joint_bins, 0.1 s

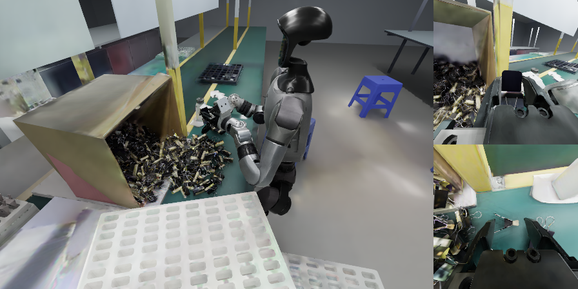R joints -26 -4 -7 -12 45 77 -46, 326 -149 41, 62 -10 -78, -14 -99 1, 51. L joints -23 30 -45 -37 -33 20 30, 284 -31 204, 82 -57 3, -57 -82 4, 33. Camera 87 655 586, 17 -77 -61, -98 -22 0

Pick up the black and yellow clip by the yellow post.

122 119 129 131 134 138 136 180 128 128 128 128 128 128 128 0
